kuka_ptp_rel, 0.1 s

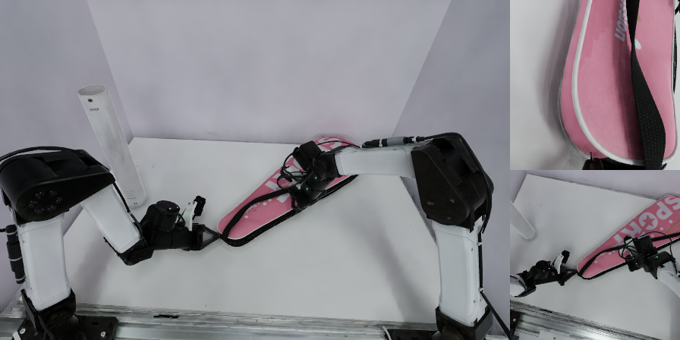R joints 35 120 85 -35 -1 -2, 380 -125 49, 26 21 -94, -62 79 1, 26. L joints -39 110 23 54 17 -35, 266 124 22, 43 -74 -52, -42 -67 61, 0. Camera -174 7 670, 75 1 -66, 3 -100 2

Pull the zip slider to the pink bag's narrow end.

R: PTP_REL {A1 0.03, A2 -0.03, A3 -0.13, A4 0.04, A5 0.01, A6 0.02}
R: GRIP(25.9)
